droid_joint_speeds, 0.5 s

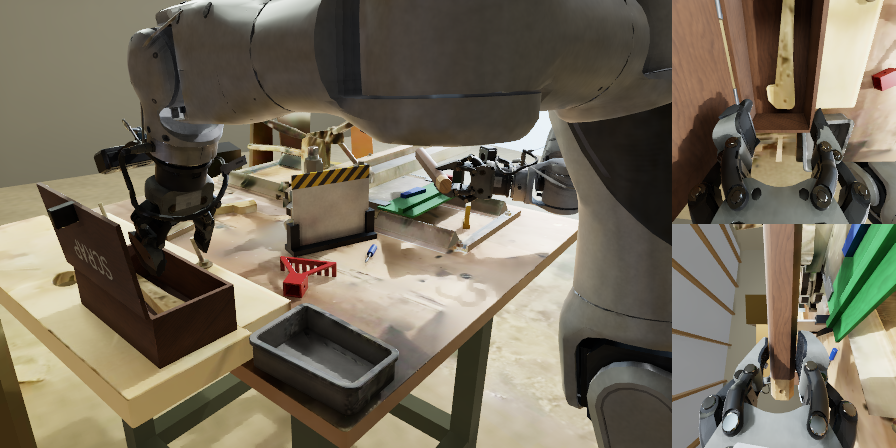R joints -175 47 122 -126 41 -41 -80, 387 -99 134, 91 42 0, 0 0 -100, 32. L joints 10 3 -14 -100 -3 7 -66, 393 508 156, 32 1 -95, 3 -100 0, 64. Camera -155 789 427, 64 -67 -37, -73 -69 0

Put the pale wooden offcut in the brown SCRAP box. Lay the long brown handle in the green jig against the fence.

[0.00, 0.00, 0.00, 0.00, 0.00, 0.00, 0.00, 1.00, -0.07, 0.04, -0.07, -0.42, -0.01, 0.15, -0.08, 0.54]
